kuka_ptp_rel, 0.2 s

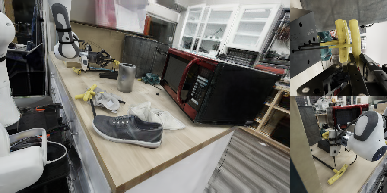R joints 32 22 11 -134 -123 102 -109, 578 273 132, 98 -20 -3, 1 -10 99, 12. Camera 129 -654 313, 61 70 -38, 79 -59 19

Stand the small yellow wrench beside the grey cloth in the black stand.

PTP_REL {A1 -0.01, A2 0.35, A3 0.02, A4 0.11, A5 -0.08, A6 -0.17, A7 0.17}
GRIP(0.2)
